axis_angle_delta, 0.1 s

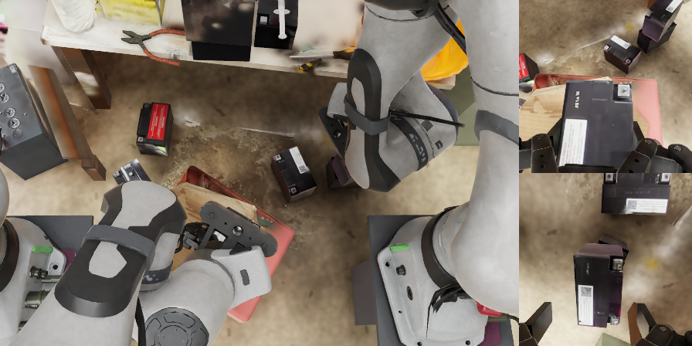R 251 -300 215, -1 -15 -99, 92 40 -7, 88. L 36 -8 333, 44 -19 -88, -52 -85 -7, 70. Camera -108 6 1216, 29 -7 -95, -2 -100 7

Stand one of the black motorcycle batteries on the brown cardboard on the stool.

right position: 0.0 0.0 0.0; rotation: 0.25 -0.31 0.92 0.1
left position: 0.1 0.3 0.0; rotation: 0.84 0.32 0.43 0.3; gripper: 3.0
